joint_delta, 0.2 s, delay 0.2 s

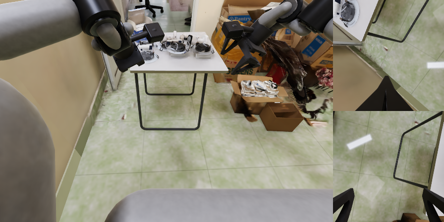R joints -42 56 -22 -114 2 18 -83, 554 -147 162, 14 46 -88, 94 21 26, 89. L joints -60 64 -46 -134 39 70 -12, 520 164 178, 61 -6 -79, -72 -45 -53, 0. Torso joints 240. Base. Camera 63 58 439, 69 0 -72, 0 -100 0

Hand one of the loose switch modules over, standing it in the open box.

B516501500
